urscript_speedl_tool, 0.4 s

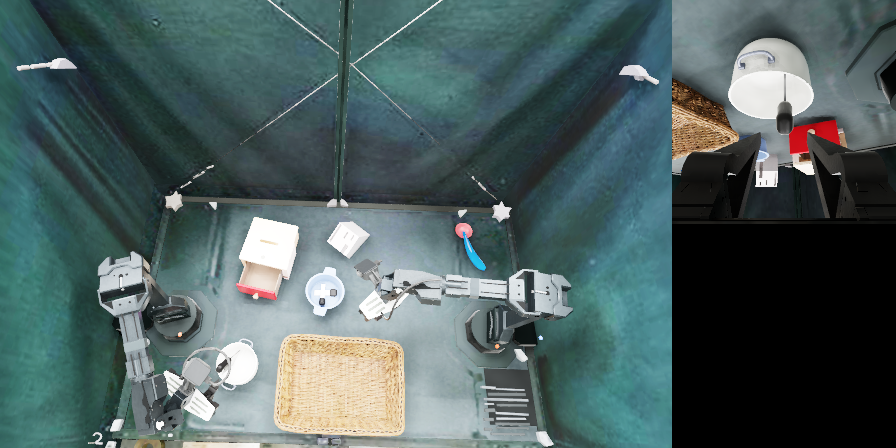R 146 1175 290, -13 99 -10, -81 -17 -57, 28. L -293 1165 117, 33 77 54, -83 -3 55, 39. Camera 1317, 2 90 43, 100 -2 0

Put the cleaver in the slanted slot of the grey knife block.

speedl(in_tool([0.000, 0.000, 0.000, 0.00, 0.00, 0.00]), a=5) # right
rq_move(128) # right
speedl(in_tool([0.005, -0.001, 0.045, 0.00, 0.00, 0.00]), a=5) # left
rq_move(72) # left
